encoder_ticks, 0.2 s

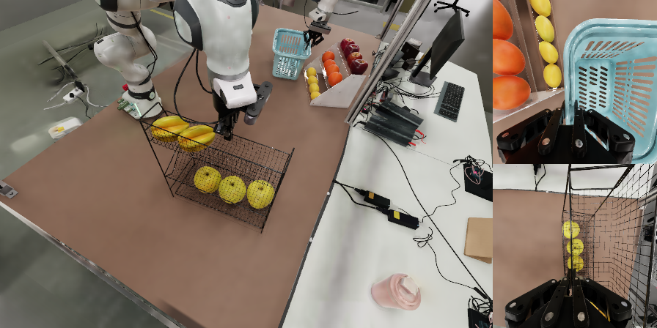R joints -14 24 -11 -70 7 93 -30, 634 -763 389, -1 2 -100, 11 -99 -2, 5. L joints -7 23 -15 -104 2 121 50, 575 315 168, -12 -4 -99, -94 -33 13, 21. Camera 862 -1146 877, -22 53 -82, 88 47 7
1893,2322,1918,1254,2128,3103,1708,5,1971,2314,1882,864,2067,3422,2617,21

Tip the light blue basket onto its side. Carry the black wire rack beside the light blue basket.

1905,2294,1914,1208,2109,3131,1713,0,1973,2305,1883,850,2065,3428,2613,0
